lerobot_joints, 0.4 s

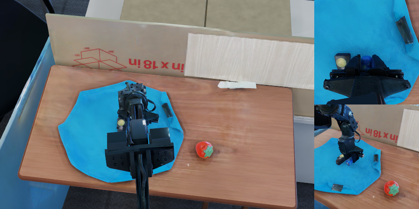R joints 13 15 22 -1 50 -167, 314 65 22, 3 -1 -100, -2 -100 1, 20. Camera -196 -40 965, 52 6 -85, 12 -99 0
{"j1.pos": 12.7, "j2.pos": 15.4, "j3.pos": 22.5, "j4.pos": -0.5, "j5.pos": 49.7, "j6.pos": -166.6, "grip.pos": 40}

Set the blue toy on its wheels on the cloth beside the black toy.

{"j1.pos": 12.7, "j2.pos": 16.4, "j3.pos": 23.0, "j4.pos": -0.1, "j5.pos": 48.6, "j6.pos": -166.3, "grip.pos": 0}
